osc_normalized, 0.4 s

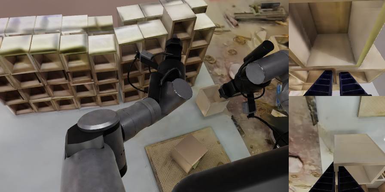R 439 -292 109, 26 1 -97, -3 100 0, 7. L 613 -114 311, 93 -36 0, 0 0 100, 14. Camera 51 188 806, 55 -20 -81, -29 -96 4

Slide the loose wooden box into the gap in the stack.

[0.036, 0.057, 0.129, -0.126, -0.177, 0.256, 1.00, 0.000, 0.000, 0.000, 0.000, 0.000, 0.000, 1.00]
